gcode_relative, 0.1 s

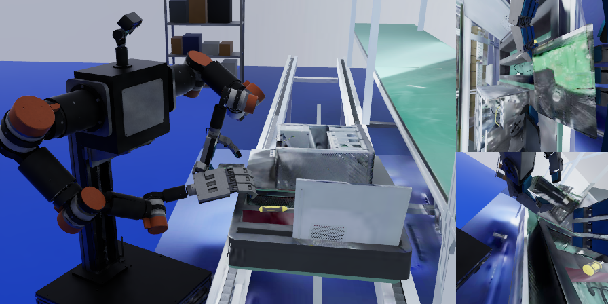R 440 95 172, -32 72 -62, -95 -24 21, 110, tips -100 -43 147, -143 -174 141, -115 -191 139, -86 -207 137. L 427 208 204, 85 39 -36, -7 -60 -80, 54, tips -102 61 138, -107 128 141, -80 143 138, -51 156 134. Base. Head 26 43. Camera 1353 -1411 935, -48 81 -34, 86 51 0

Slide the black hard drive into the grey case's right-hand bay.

T1 G91 G1 X1.3 Y-3.4 Z1.2 A0.0 B0.0 C0.0 S117.9
T1 M100 (index) -1.7 -2.3 -0.8
T1 M100 (middle) -1.7 -2.4 -0.7
T1 M100 (ring) -1.6 -2.5 -0.7
T2 G91 G1 X0.0 Y0.0 Z0.0 A0.0 B0.0 C0.0 S53.7
